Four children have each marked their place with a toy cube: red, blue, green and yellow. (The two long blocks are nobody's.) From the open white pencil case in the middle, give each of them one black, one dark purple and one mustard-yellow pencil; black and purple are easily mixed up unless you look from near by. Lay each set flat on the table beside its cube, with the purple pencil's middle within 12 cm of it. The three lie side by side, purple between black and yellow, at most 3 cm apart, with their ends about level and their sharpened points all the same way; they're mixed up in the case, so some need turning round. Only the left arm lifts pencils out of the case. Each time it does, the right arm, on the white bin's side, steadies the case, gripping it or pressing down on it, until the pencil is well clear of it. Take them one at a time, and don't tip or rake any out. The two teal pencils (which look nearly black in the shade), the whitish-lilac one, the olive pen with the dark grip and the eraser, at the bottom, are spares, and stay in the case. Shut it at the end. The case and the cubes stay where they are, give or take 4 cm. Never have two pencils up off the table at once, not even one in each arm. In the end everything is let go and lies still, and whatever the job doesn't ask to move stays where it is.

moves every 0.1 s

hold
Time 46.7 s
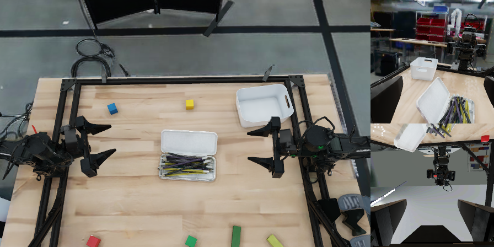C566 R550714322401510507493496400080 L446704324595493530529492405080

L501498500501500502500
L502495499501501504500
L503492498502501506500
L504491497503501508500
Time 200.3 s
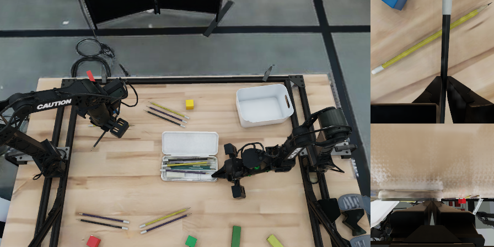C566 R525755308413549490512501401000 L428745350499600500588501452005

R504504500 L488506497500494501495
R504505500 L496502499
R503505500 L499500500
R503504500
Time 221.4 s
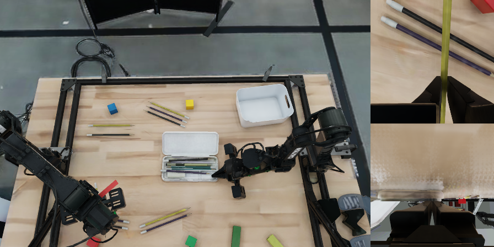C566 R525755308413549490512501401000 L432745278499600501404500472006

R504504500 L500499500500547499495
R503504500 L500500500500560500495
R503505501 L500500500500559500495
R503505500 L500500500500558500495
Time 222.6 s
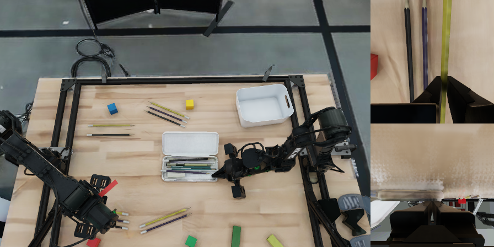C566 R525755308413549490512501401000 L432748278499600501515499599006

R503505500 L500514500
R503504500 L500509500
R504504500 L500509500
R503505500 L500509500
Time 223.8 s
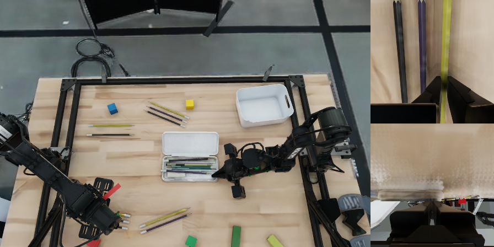C566 R525755308413549490512501401000 L432757278499600501515499599006

R503504500 L500503500
R503504501 L500503500
R503505500 L499502501500500500514
R502503501 L499501500500501500506
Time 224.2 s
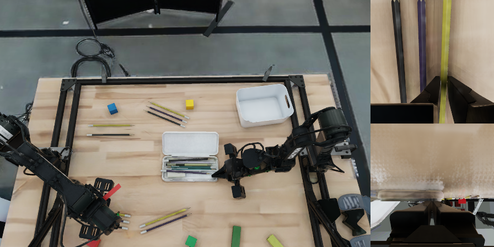C566 R525755308413549490512501401000 L432758278499600501515499599010

R503504500
R503505500
R504504500
R503504501
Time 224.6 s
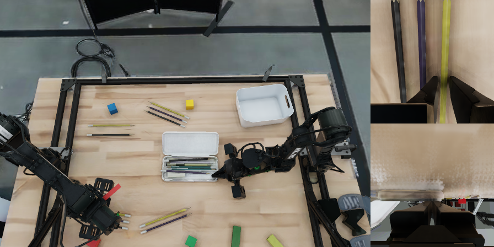C566 R525755308413549490512501401000 L432758278499600501516499599011

R503504501
R503504501 L500494501
R504505500 L499488500
R504504500 L500484500
R503504500 L501490500500476500500
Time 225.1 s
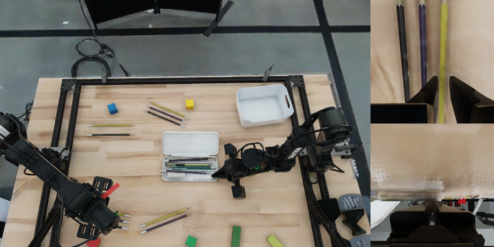C566 R525755308413549490512501401000 L432754278499600502512499599011

R503505501 L501497500500452500500
R503504500 L501500500500440500500
R503504499 L500500500500441500500
R503504500 L500500500500442500500
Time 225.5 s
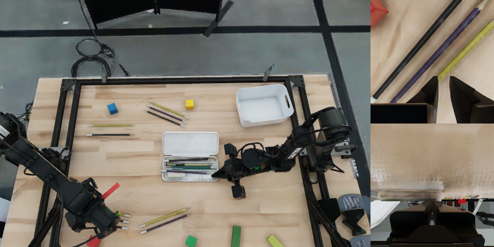C566 R525755308413549490512501401000 L432754278499600501438498579011

R503505501 L500500500500441500500
R503505500 L500499499500442500500
R503504499 L500500500500442500500
R503504500 L501500500500441500500
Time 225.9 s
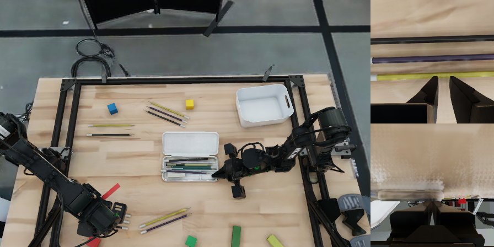C566 R525755308413549490512501401000 L432753278499600501400499509011

R503504501 L500500500500441500500
R503504501 L500500501500465500500
R503504500 L500500500500489500500
R504505500
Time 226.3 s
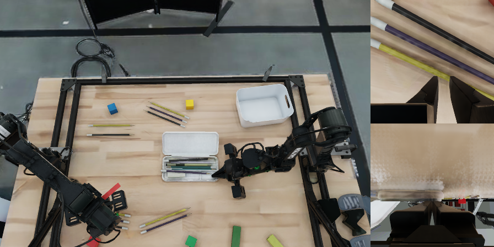C566 R525755308413549490512501401000 L432754278500600501405500469011

R504505500
R503504501
R503503500
R503503500
R503505501
R503504500
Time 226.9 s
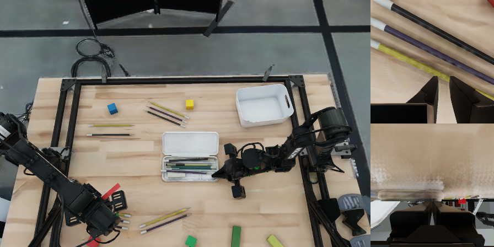C566 R525755308413549490512501401000 L432754278500600501405500469011

R503504500
R503504500
R503504500
R503503500
R503504500
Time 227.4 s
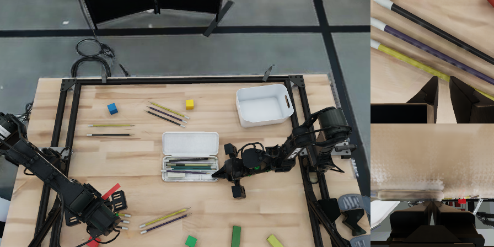C566 R525755308413549490512501401000 L432754278500600501405500469011

R503504500 L503499500500498500500
R503504500 L510497500500494500500
R503504501 L520494501501489500500
R503504500 L530492502501484500500
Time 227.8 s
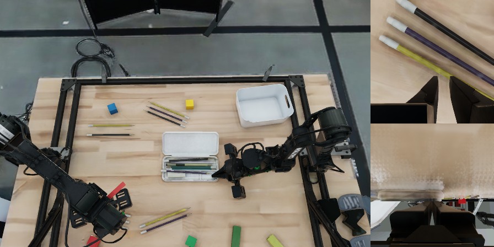C566 R525755308413549490512501401000 L437752278499600502409500459011

R503504501 L539492506502480501500
R503504500 L547491510502476501500
R503505500 L552492516502473501500
R503504500 L555493522502471501500
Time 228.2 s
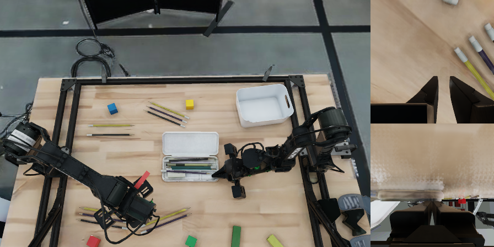C566 R525755308413549490512501401000 L457749283497600504428501431011

R503504500 L556494529502469500500
R503504500 L555496536502469500500
R503504501 L552498542502469501500
R503504500 L547500547502470501500
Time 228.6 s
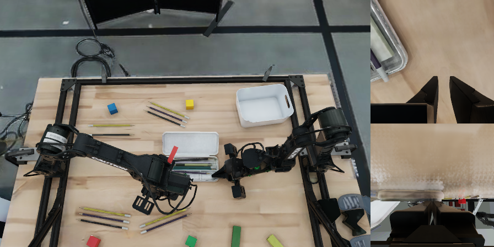C566 R525755308413549490512501401000 L478748299495600505464503407011

R503504500 L540502548502472501500
R503505500 L532504547502474501500
R503504500 L526504543501478501500
R503504500 L519504537501481501500
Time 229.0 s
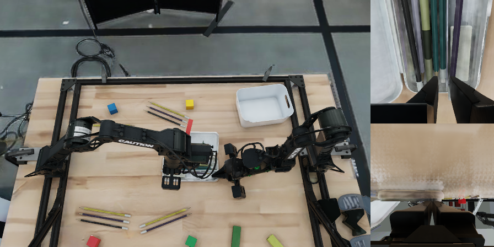C566 R525755308413549490512501401000 L490749317492600505498505400011

R503505500 L513503528501486501500
R503504500 L507502517501492500500
R503504501 L502501507
R503504500
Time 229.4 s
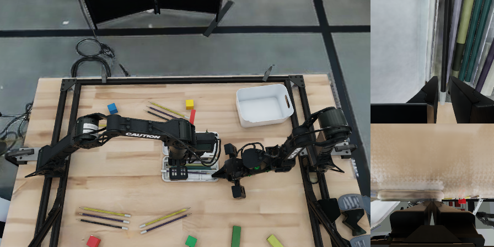C566 R525755308413549490512501401000 L492750323490599505508506400011

R503504500
R503505501
R503504500
R503504500
R503504500
R503504500
R503504501
R503504501
R503504500
R503504500
R504504499
R503504500
R503505501
R503504501
R503504500
